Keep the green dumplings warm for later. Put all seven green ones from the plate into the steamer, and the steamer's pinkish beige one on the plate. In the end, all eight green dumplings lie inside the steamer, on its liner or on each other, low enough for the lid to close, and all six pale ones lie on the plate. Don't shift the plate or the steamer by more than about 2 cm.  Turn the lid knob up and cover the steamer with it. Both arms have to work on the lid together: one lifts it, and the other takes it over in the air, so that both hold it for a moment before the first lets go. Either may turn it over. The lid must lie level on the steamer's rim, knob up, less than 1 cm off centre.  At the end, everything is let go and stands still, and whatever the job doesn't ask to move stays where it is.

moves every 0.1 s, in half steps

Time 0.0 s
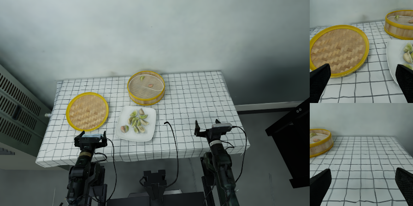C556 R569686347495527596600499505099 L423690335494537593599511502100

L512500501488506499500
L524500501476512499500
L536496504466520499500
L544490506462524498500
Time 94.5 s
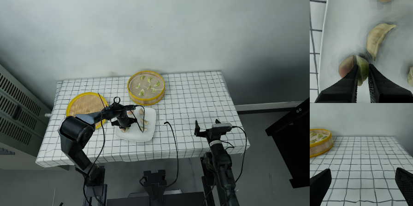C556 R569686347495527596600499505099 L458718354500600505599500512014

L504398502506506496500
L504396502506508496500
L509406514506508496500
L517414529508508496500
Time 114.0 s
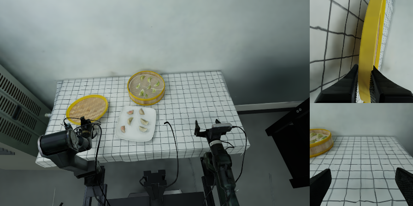C556 R569686347495527596600499505099 L402709360472553580483415550014

L498492508504500500488
L498492508504500500487
L498492506504500500487
L500494506
L500494504
L500494504
L500494504
L500494502
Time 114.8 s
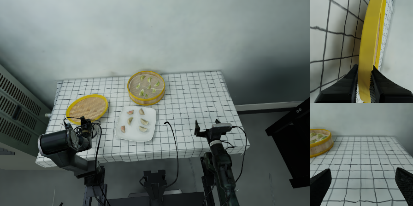C556 R569686347495527596600499505099 L402709361472553580483415550014

L500494502
L500496502
hold
hold
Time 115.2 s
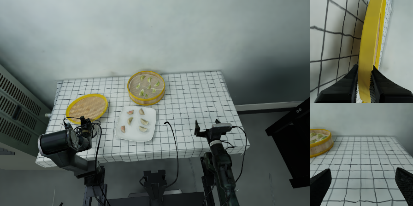C556 R569686347495527596600499505099 L402709361472552581483415549014

hold
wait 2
L500480496
L500462494
L502442492506500504490
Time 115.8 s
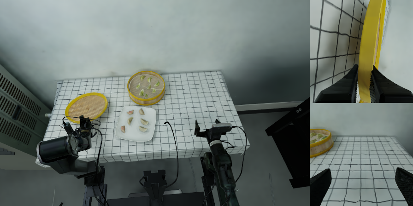C556 R569686347495527596600499505099 L402706361473551581484414548014

L502434490512502507490
L503428488519504513490
L501426488527504515490
L503426488529504517490
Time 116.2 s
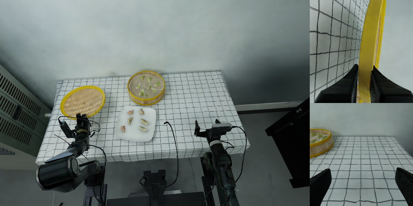C556 R569686347495527596600499505099 L402694360471541587488409539014

L505428486531504517490
R488488503488494503500 L505424486533504517490
R474474509478488505500 L503422486533504519490
R459458518468482507500 L502448490512510547490
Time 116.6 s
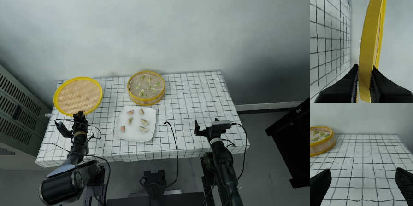C556 R567683348492534594600500509099 L403680359470520593500402521014

R451452526462480508500 L502474494491514574490
R444454536462480506500 L502494494471516607490
R444458542462480504500 L502500494462518626490
R442464545466484504500 L502500494458520638490
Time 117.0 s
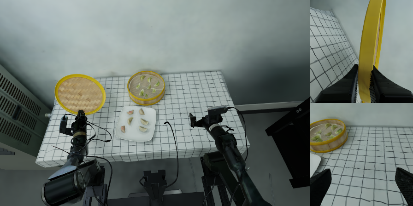C556 R559676353481549585598505519099 L403679359471516594545416529014

R442466545468486505500 L500498496458520640490
R442470547472490505491 L500498496458520640490
R444474550474490501491 L500500496458518640490
R442476551476490499490 L498500496458518640490
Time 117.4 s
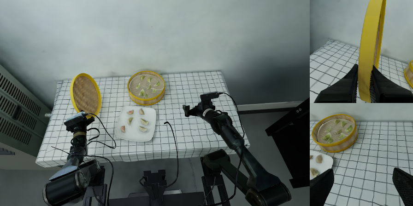C556 R548669363473562574596512525090 L403678359472515595595491530014

R442478551478490499494 L498500496456518640490
R442482551480492499492 L498502496456518638490
R440486551482492499494 L496500496456516638490
R436488549482494501492 L514494509475516603490
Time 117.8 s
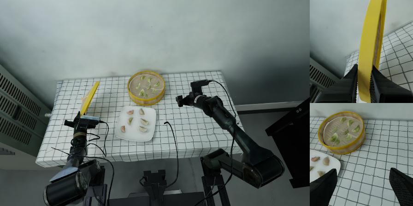C556 R538665373470570565595514529080 L404679358472516595575566511014

R436490549482494501495 L531486521491516566490
R434488547484494501493 L547480532504518538490
R434490547486494501495 L552478538509520528490
R432494545486496501492 L556476543511520529490
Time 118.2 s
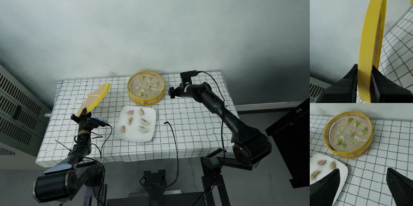C556 R528663382468574559594516531070 L412677363481511598556583502014

R430496545486496501494 L562474543511522529490
R430498545488498501492 L564474543511522530490
R430498543488498501495 L564476543511522530490
R430500541490498502492 L566480541511522530490
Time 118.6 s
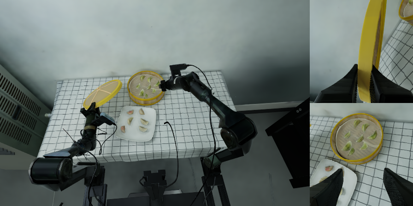C556 R516662390466577554593519532061 L423675370494504600540592499014

R430500541490496502494 L566482541511522529490
R430500541492496502492 L568484539511524529490
R430500541492498502495 L568486537511524529490
R428502539492498504492 L575488535511526530490
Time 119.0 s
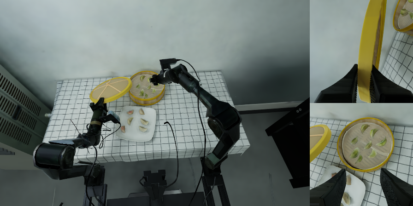C556 R504662398464578551592521533051 L434673376507500600525597498014

R426502537492500504494 L579492535511526532490
R426502535492500506491 L579494535511526532490
R424500533494500506494 L579496533511526530490
R451502520496500504500 L553494522507518520490
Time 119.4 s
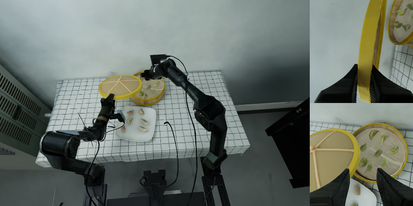C556 R493662405462578550591524532041 L445673382520498598509600500014

R455500516496500504500 L549494518507516518490
R457500516496500506500 L547496518507516518490
R455498516496500506500 L547500518505516518490
R468500509 L536500512503512512490
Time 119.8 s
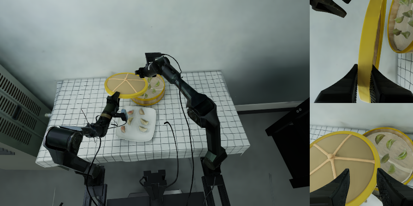C556 R485662409460577549591527532041 L453673385531498595498600503014

R472500505496500504500 L532500509504510510490
R476498503 L526502509502508510490
R476498503498500504500 L526502511502508510490
R478500501 L524502509502506510490
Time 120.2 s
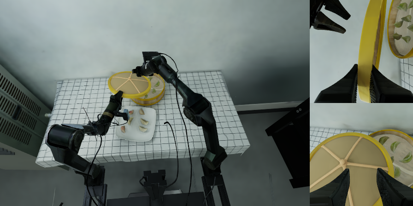C556 R482662411458576549590529532041 L457673386535498594494600505014

R480500501498500504500 L522502509502506508490
R480500501 L520502507502506508490
R482498501 L520502507500506508490
R482498501498500502500 L520502507500506508490
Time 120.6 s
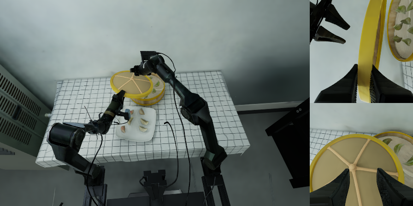C556 R479662413457576550590530532041 L460673387538498592490599506014

R488500497 L514502505500504506490
R494500496 L508502502
R496500494 L506502502
R498500494 L504500502
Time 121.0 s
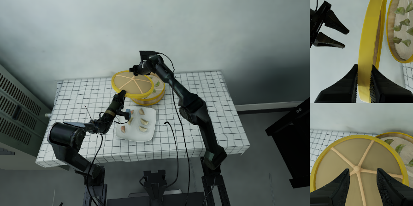C556 R478662413457575550590530532041 L461674387539499592488599506014

R498500494 L504500502
R498500494
R498500494
R498500496
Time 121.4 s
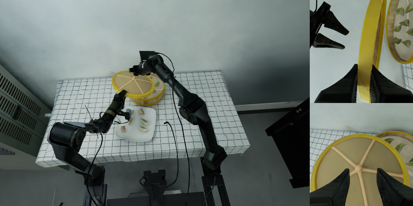C556 R478662413457576549590530532041 L461674388540499592488599506014

hold
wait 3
R488516505500500500494
R477532511502500500494
R478530509
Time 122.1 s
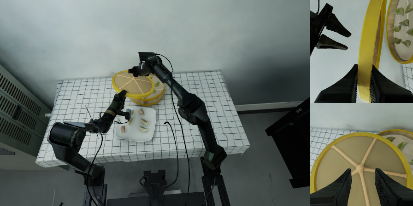C556 R476665412457576548590531532036 L461674388540499592488599506014

R475530511
R479528515504500498500
R481528517
R485524515506502498500
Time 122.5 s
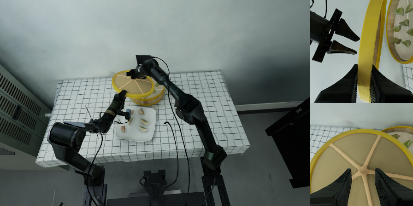C556 R472670413457577547590530532036 L461674388540499592488599506014

R489518512506502498500
R492512510506502500500
R494516510
R496518510
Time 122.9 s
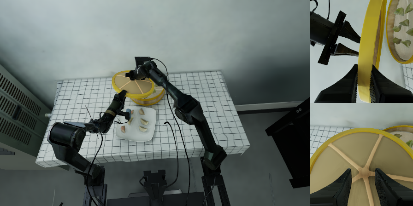C556 R471672413458577548590530531036 L461674388540499592488599506014

R496518508
R496516508
R498510508
R498502508
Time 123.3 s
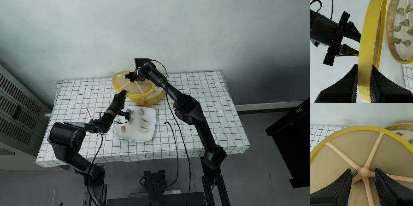C556 R470675413458577548590530531036 L461674388540499592488599506014

R500500508
R500500508
R500500508506500500464
R500500508506500500464
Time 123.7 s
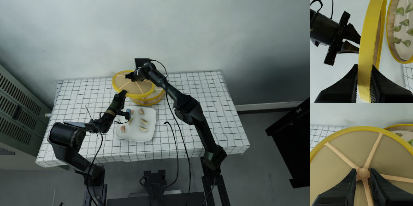C556 R470675414458577548590530531021 L461674388540499592488599506014

R500500506504500500479
R498494502502498500486
R498494502502498500486
R498494500502498500486
R498496500
R498496500
R498496500
R498496500
hold
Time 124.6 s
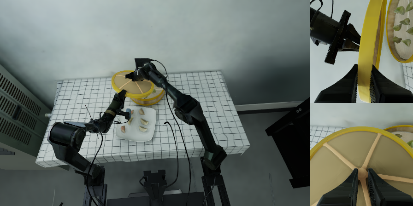C556 R470675414458576549590530531014 L461674388539499592488599506014

hold
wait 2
L500502498500500498529
L502502498500500498529
L500502498498500500522
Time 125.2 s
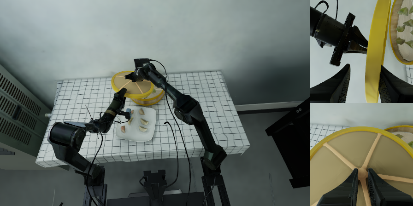C556 R470676414458577549590528533014 L462672388540496592489599509040

R504494502 L496512500
R506492502 L494514502494498502500
R504492502 L494512502
R502492500 L496510502
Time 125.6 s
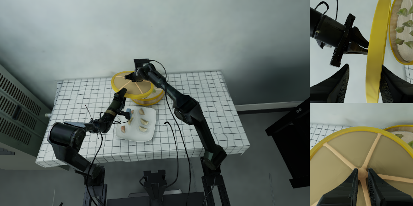C556 R470676414458577549590528533014 L462673388540497592489599508041

R502492500 L489508483
R502494500 L483504467
R502494500 L476504447
R502494500 L471504437
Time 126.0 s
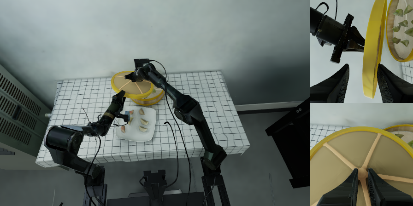C556 R470676414458576549590529532014 L459673382540499592488599506041

R517502515510494494490 L469498433490502498500
R533512531519486487490 L471492433482504493500
R550522550527480479490 L473494435470508491500
R559524565533476475490 L473502435462510490500
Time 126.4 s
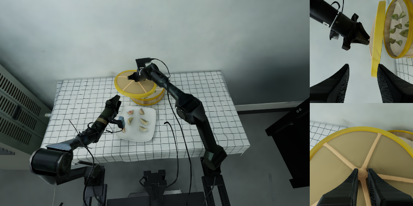C556 R475678418459575551589521541014 L454669372542504591493600499041

R544516548527482481490 L482510455470506493500
R538518544527482481490 L491516474480502497500
R532518537525482483490 L494514490492500500500
R528520535525480483490 L494510496
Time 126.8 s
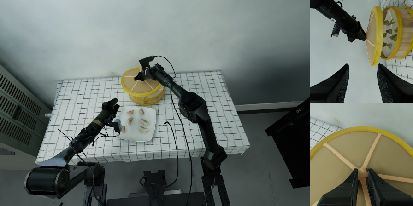C556 R481682424461573556586506551014 L453670368545512589494599489041

R521514527519486489490 L496508498
R517514523512494495490 L498508496
R511514517508498498490 L498506498
R507516514
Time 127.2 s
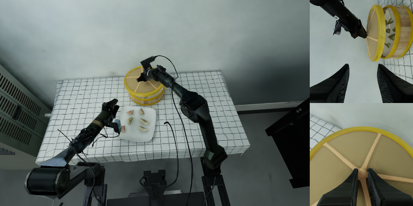C556 R484685426461572558584501555014 L453671367544513589494599488041

R509516514
R509516514
R509516514
R507520514
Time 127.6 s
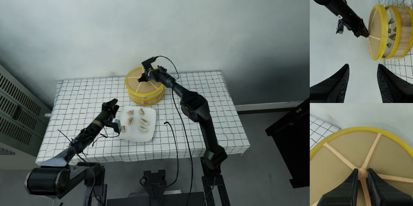C556 R485686428461571559584500555014 L453671367545512589495599489041

R507520512
R504518510
R502518508
R500514506
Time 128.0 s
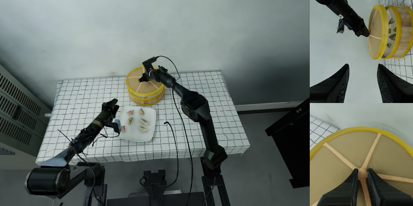C556 R486687428461570560583500555014 L453671367545512589495599489041

R500514506
R500516506
R502514504
R502510502
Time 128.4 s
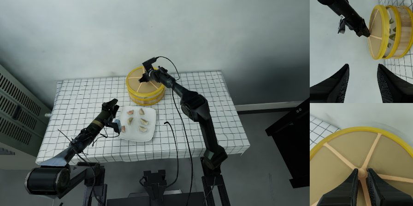C556 R486688429461570560583499555014 L453671367545512589495599489041

R500504502
hold
hold
R500496502
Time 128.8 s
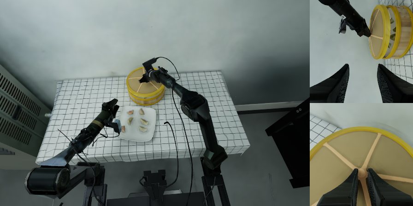C556 R486689429461571559583499555014 L453671367545512589495599489041

R500496500
R500496500
R500496500
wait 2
R498508500
R498516500498500500490
R498522500
R500530500
R500532498
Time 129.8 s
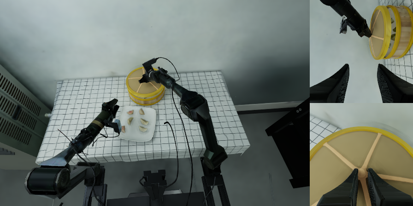C556 R486690429461570560583500555014 L453671367545512589495599489041

R500528498
R500526498
R500526500
R500524498
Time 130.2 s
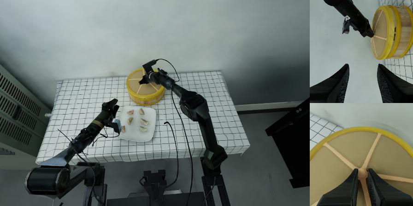C556 R485693429461570559583500555014 L453671367545512589495599489041

R500520498
R502514498
R500510498498500498522
R500510498498500498522
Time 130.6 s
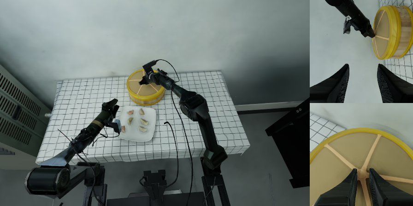C556 R485694429461570559583500555018 L453671367545512589495599489041

R502510498498500498517
R502512496
R502514496
R502512496
R502512496
R502512496
R502510496
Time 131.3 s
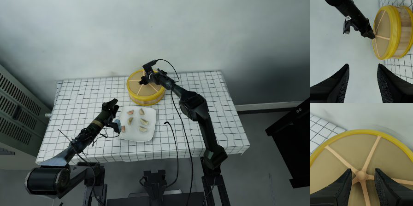C556 R485694430460570560583500555035 L453671367545512589495599489041

R502510496
R502508496
R500506498
hold
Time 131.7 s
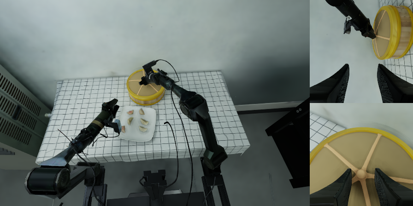C556 R485695429461571559583500555035 L453671367545512589495599489041

hold
hold
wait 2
R502484496
R506466492
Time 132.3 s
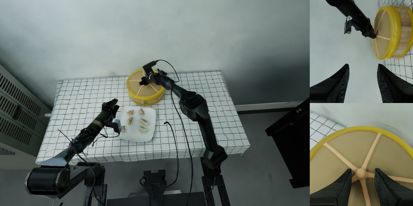C556 R486695429461571558583500555035 L453671367545512589495599489041

R509448486500500500507
R511428484502500502507
R513418481504500504520
R515416479504500504517
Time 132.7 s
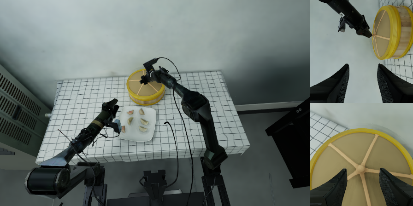C556 R488687426462572558583499555053 L453671367545512589495599489041

R515420475502500502525
R517426473502500502517
R511448480500500502508
R505466488
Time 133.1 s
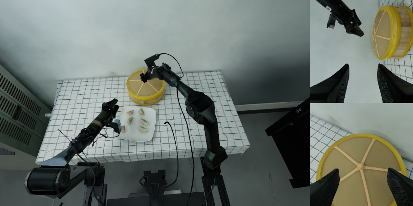C556 R490678423462572558583499555074 L453671367545512589495599489041

R500482494
R498484498
R498484498
R498484498
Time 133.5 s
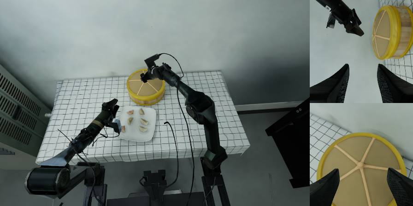C556 R490678423462572558583499555074 L453671367545512589495599489041

R498484498
R498488500
R498492500
hold
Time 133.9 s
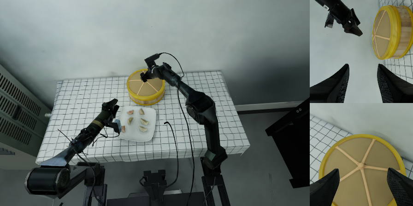C556 R490677423462572558583500555074 L453671367545512589495599489041

hold
hold
hold
hold
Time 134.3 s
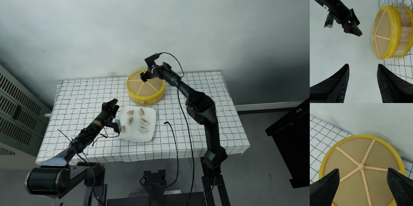C556 R490676423461571559583500555074 L453671367545512589495599489041

hold
hold
hold
hold
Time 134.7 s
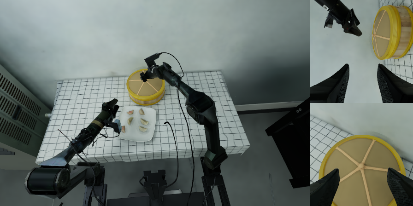C556 R490676423461571559583500555074 L453671367545512589495599489041

hold
hold
hold
hold
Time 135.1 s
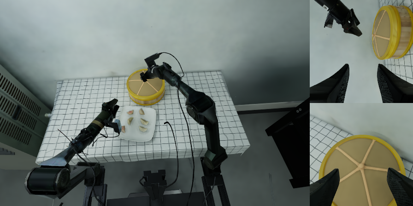C556 R490676423461571559583500555074 L453671367545512589495599489041

done
